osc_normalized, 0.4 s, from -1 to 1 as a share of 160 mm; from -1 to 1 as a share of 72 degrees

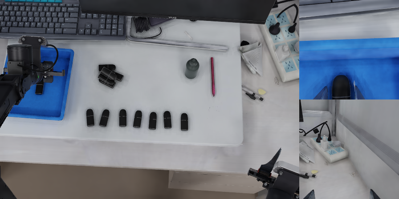R 233 -374 112, 94 -31 -11, -30 -95 11, 57. L 454 329 21, 58 0 -81, 2 -100 1, 29. Camera -1 -39 1110, 33 3 -94, 10 -99 0

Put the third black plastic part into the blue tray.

[0.000, 0.000, 0.000, 0.000, 0.000, 0.000, -0.28, -0.189, -0.232, 0.422, 0.000, 0.009, 0.002, 0.35]
